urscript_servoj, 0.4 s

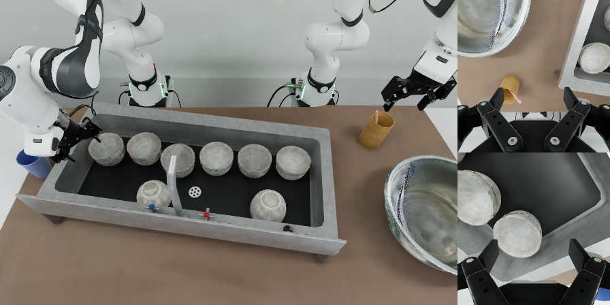R joints 23 9 -32 -104 6 98 -51, 530 -456 187, -24 6 -97, 63 -75 -20, 87. L joints 0 -3 -2 -93 0 86 0, 519 421 356, -7 1 -100, 2 -100 -1, 87. Camera 1046 -44 895, -58 2 -81, 1 100 2
servoj([0.3952, 0.1623, -0.5576, -1.8128, 0.1028, 1.7068, -0.8941]) # right
rq_move(1) # right
servoj([0.0000, -0.0604, -0.0426, -1.6257, 0.0050, 1.5032, -0.0047]) # left
rq_move(1) # left

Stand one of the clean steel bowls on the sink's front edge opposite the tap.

servoj([0.5005, 0.2214, -0.7232, -1.8971, 0.1592, 1.7525, -1.2628]) # right
